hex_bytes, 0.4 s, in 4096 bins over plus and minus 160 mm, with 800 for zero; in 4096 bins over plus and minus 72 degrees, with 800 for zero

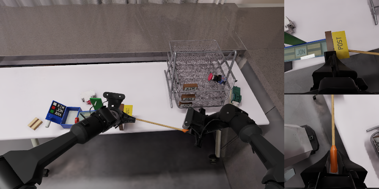R 201 656 276, -39 91 16, 30 -4 95, 16. L -90 643 335, 8 88 46, 98 0 -18, 0. Camera 773, 1 82 58, 100 -1 0

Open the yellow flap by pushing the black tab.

8027F1805800800800FFF800800800800800800FFF
